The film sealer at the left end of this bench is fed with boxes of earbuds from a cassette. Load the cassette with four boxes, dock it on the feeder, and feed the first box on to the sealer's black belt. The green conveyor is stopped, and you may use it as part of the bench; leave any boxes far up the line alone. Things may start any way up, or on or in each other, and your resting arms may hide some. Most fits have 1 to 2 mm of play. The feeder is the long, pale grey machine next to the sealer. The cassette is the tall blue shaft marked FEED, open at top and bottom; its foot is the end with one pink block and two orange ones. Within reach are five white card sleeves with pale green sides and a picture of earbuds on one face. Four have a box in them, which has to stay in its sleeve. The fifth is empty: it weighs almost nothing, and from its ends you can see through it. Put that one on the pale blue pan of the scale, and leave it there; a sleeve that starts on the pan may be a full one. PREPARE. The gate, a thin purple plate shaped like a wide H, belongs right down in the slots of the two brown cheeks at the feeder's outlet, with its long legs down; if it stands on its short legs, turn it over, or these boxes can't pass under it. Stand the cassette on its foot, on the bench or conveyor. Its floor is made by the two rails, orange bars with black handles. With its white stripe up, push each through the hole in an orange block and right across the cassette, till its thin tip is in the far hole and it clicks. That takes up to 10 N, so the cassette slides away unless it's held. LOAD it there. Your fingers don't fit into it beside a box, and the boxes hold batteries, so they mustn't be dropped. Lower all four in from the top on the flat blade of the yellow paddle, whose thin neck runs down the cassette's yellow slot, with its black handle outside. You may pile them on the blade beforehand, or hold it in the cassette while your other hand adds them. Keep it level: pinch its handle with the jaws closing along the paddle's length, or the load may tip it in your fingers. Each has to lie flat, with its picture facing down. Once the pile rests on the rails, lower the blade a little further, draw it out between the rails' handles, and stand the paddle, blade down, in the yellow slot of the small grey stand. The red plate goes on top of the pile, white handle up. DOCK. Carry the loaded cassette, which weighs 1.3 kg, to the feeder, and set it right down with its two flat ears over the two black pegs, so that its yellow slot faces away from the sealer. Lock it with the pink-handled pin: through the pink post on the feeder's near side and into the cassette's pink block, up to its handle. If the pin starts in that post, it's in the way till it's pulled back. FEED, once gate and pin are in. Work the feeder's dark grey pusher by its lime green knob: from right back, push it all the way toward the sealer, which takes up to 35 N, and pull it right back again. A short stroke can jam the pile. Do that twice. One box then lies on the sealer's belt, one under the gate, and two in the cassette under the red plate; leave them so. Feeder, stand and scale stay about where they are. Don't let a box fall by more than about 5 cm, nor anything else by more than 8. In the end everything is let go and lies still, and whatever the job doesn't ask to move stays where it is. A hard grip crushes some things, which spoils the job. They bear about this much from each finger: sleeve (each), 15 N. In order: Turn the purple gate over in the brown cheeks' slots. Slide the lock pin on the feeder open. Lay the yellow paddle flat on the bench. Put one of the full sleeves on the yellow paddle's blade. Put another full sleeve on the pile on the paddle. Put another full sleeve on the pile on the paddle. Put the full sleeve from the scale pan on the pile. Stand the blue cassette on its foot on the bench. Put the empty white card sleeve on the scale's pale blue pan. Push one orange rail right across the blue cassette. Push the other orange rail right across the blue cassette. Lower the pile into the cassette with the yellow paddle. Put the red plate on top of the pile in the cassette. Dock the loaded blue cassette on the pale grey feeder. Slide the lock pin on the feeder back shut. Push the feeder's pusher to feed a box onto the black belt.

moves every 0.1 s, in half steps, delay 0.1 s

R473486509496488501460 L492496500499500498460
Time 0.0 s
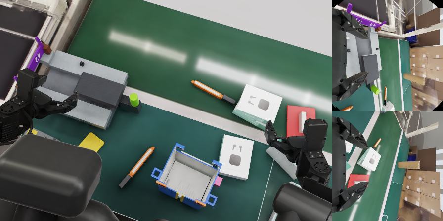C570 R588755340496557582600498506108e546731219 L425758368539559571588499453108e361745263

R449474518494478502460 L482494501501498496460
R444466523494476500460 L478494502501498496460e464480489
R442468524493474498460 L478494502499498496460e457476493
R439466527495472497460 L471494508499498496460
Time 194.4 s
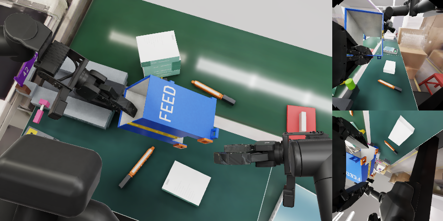C570 R527732305408538507462416462109e573678232 L479740335576554464444583508003e357675345

R524546483507492481500 L518524491501492518498
R524546481507492481500 L517518493501492518498
R535560476512486474500 L521524503501486527498e543472515
R527548478507490481500 L520516499501492520498e539474512
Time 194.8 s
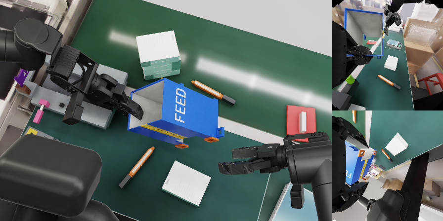C570 R532741302414552503454426451109e572678229 L483745335568567470431572501003e362672347

R527548478507490481500 L515516496499494521498
R536562474512488474500 L519524503499488527498
R527548478509492479500 L519514501501492518498
R527548478509490479500 L520510497499492519498
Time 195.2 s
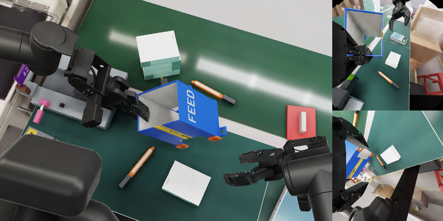C570 R538749298422563501449437442109e572678226 L487749335559577474420560495003e371668350

R537560476512486474500 L521516501497488528498
R527548478507492481500 L519510501499492521498
R527548478509492481500 L519508503499492519498
R537560476514486474500 L520514505497488526498
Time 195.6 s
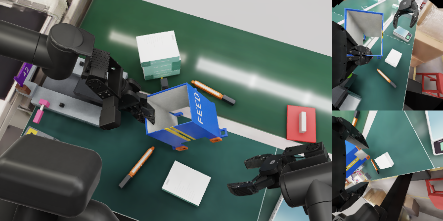C570 R543758294432573500446449433109e571678222 L491752334547584475412546487003e381665352

R529548476507490481500e496490485 L519508503499492519498
R527548476507490481500e496486486 L521506503499492519498
R536560474512488474500 L522510505497488528498
R528548472507492480500 L519506503499492519498
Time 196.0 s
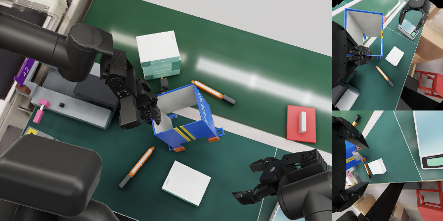C570 R549767291444582502445464424109e570677218 L494755334534591475407529478003e392663352

R526546474507490481500 L522504505499492519498
R537558476512486474500 L520510507497486528498
R526546474507490481500 L523506502499492519498
R522542475508490483500 L522506505498492517498
